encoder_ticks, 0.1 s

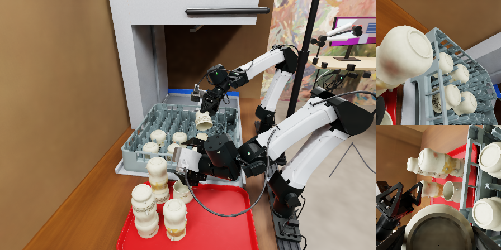R joints 23 73 48 -4 -34 52, 302 -6 233, 41 82 -41, 11 -49 -86, 53. L joints 21 65 26 15 44 -34, 336 241 193, 85 -45 -28, -10 -65 76, 94. Camera 207 764 624, 17 -85 -49, -98 -19 -2
2314,2877,2593,2000,1657,2639,53,2284,2785,2346,2218,2553,1664,94

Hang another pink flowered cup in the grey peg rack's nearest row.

2356,2733,2517,1895,1785,2354,12,2369,2775,2443,2000,2512,2021,94
